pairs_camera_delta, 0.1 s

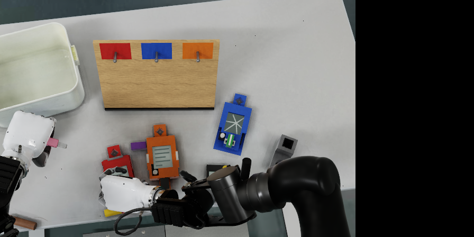R -126 164 1095, -4 20 98, -97 22 -8, 85, tips -70 100 178, -71 200 186, -67 123 143, -86 121 132, -107 126 124. L -276 51 1011, 20 23 95, 17 -96 20, 17, tips 29 117 191, 33 172 200, 40 128 150, 61 130 141, 81 136 135. Camera 1117, 0 -35 -94

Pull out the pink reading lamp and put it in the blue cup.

R: position x=+35 y=-17 z=+1 rotation rx=-2.9 ry=+1.7 rz=+2.4 grip=+4 thumb thumb_x=+0 thumb_y=+1 thumb_z=+0 index index_x=+0 index_y=-1 index_z=+0 | L: position x=-24 y=-19 z=+2 rotation rx=+3.5 ry=-9.6 rz=+12.7 grip=-17 thumb thumb_x=+0 thumb_y=+0 thumb_z=+0 index index_x=+0 index_y=+0 index_z=+0
